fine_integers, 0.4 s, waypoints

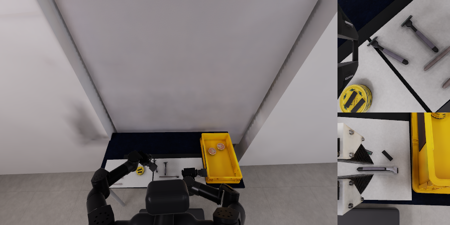R 459 -191 55, 29 -17 -94, -96 -5 -29, 22. L 562 184 117, 32 -12 -94, -70 64 -32, 38. Camera -55 -47 1398, 69 4 -73, 2 -100 -4
45939,-19110,5478,-21587,21103,-5105,2224,56153,18440,11655,-11826,26224,-3524,3789

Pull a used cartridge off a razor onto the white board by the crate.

51148,-15871,4944,-25388,16214,-5356,2337,56131,18419,11663,-11825,26222,-3539,0
